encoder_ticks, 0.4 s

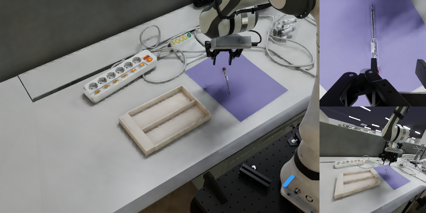R joints 8 21 -17 -131 12 150 16, 517 -104 106, -1 -2 -100, 57 82 -2, 56. Camera -228 680 1115, 53 -35 -77, -56 -83 0
2135,2284,1852,560,2181,3750,2228,56

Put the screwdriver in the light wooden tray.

2070,2342,1881,621,2209,3746,2130,56
